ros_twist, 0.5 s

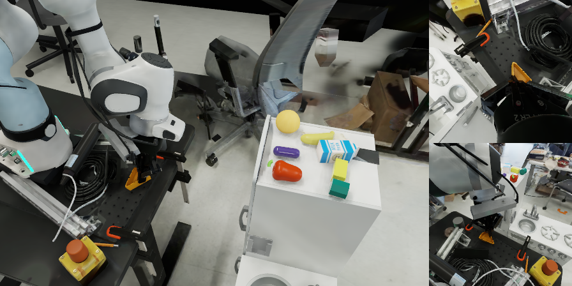R 290 25 35, -16 -25 -96, -83 56 -1, 2. Camera 665 -429 744, -24 66 -72, 94 34 0

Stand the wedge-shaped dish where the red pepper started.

twist: {linear: {x: -0.025, y: 0.027, z: 0.080}, angular: {x: -0.04, y: 0.01, z: 0.20}}
gripper: {position: 0.000}
